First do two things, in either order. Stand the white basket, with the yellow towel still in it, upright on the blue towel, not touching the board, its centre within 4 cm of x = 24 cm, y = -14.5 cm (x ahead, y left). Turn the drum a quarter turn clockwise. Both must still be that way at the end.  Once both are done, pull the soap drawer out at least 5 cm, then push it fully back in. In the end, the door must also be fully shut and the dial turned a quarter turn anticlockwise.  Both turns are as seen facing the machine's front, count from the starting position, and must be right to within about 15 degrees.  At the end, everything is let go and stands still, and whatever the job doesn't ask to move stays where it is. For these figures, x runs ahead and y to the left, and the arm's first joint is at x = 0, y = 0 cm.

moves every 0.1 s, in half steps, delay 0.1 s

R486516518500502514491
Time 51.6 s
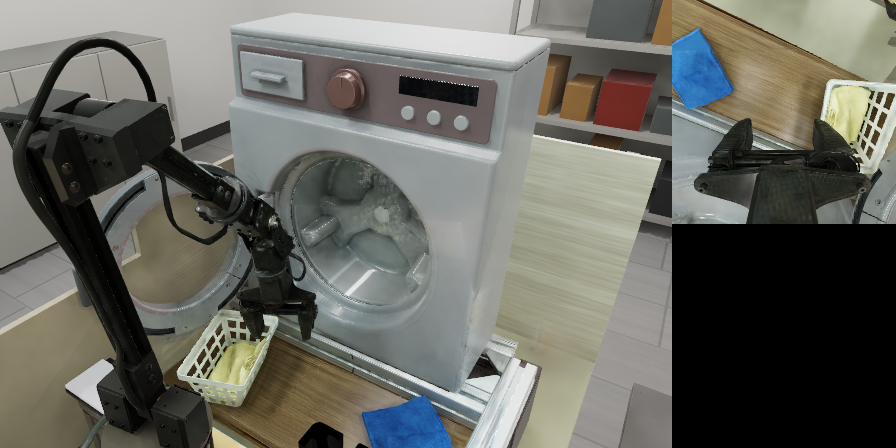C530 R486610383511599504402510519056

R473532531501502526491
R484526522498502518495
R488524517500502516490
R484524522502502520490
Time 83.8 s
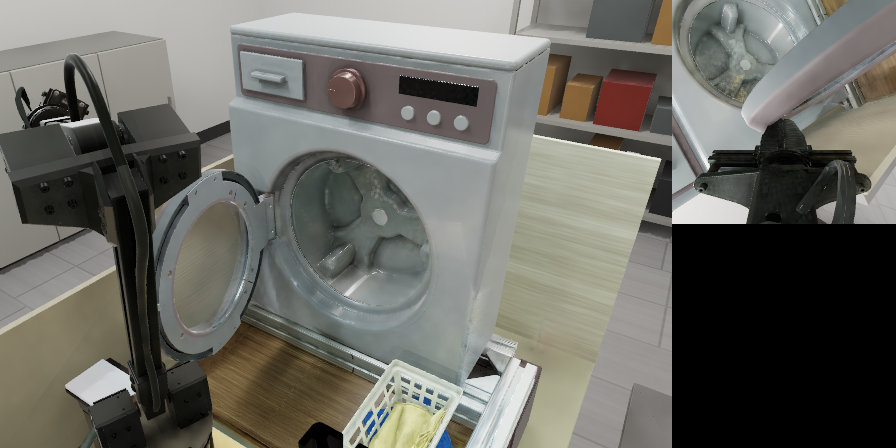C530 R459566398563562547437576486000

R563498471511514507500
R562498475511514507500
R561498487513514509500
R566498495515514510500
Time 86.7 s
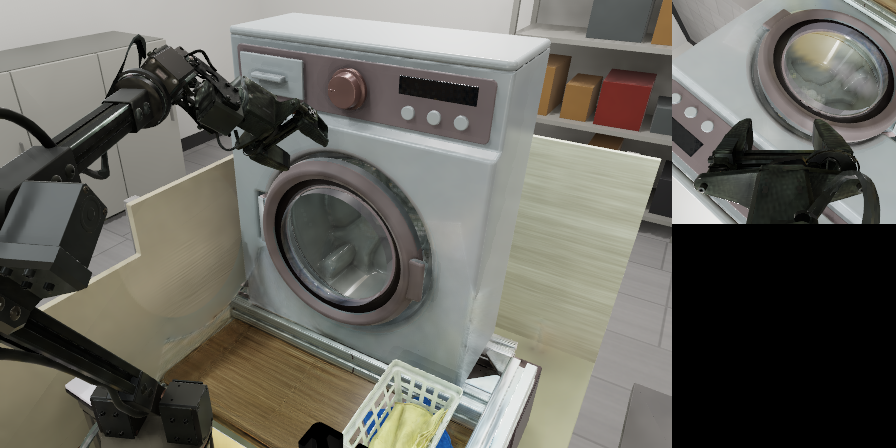C530 R495552394567561542426560532056

hold
hold
hold
hold
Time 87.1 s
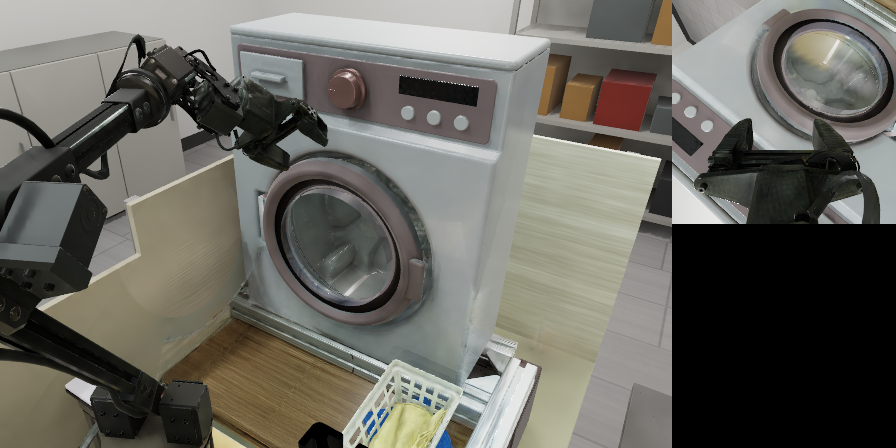C530 R494552394567561542426560532056

hold
hold
hold
hold
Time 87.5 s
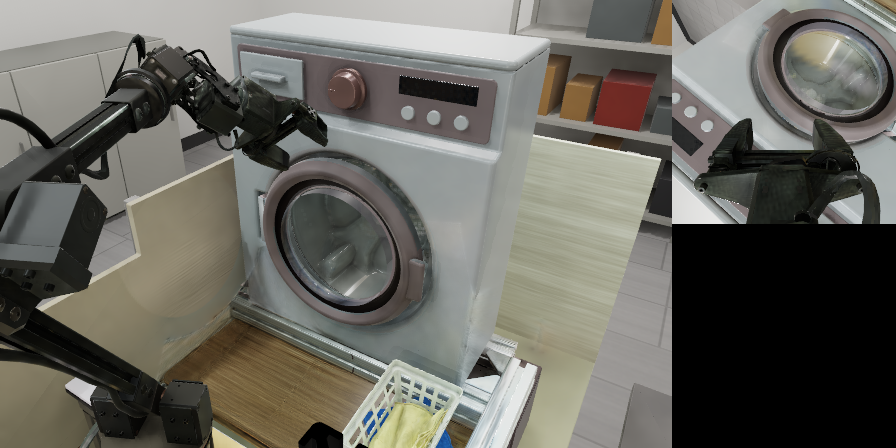C530 R494551394567561542426560531056

hold
hold
hold
hold
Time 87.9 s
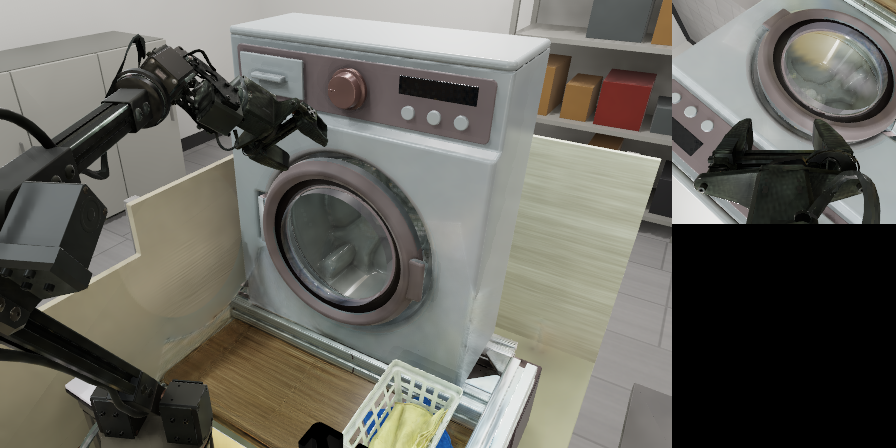C530 R494551394567561542426560531056

done
